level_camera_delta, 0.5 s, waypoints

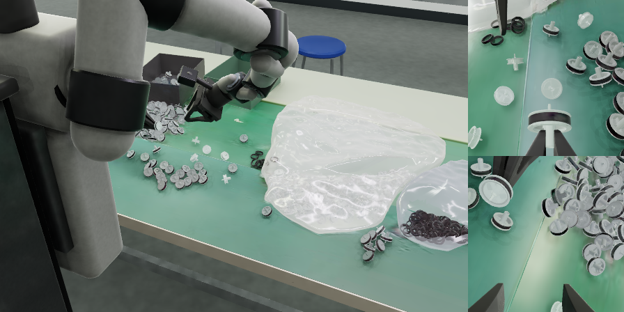R -113 569 1054, -72 64 28, 11 -29 95, 31. L -212 599 1049, 88 35 -31, -40 23 -89, 4. Camera 692, 0 55 83, 100 0 0

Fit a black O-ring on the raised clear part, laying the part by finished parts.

R527534507503473463502 L467524474516506539496
